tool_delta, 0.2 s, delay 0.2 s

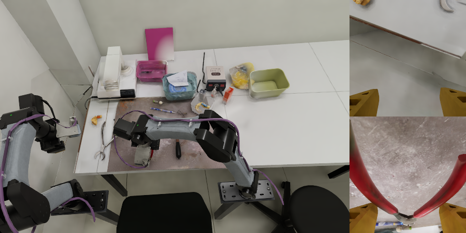R -132 823 391, -6 94 33, -99 -9 8, 57. L -454 729 363, -8 97 24, 34 25 -91, 55. Camera 891, -1 85 53, 100 2 0

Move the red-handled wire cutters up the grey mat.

R515524540501498480478 L500500500500500500501
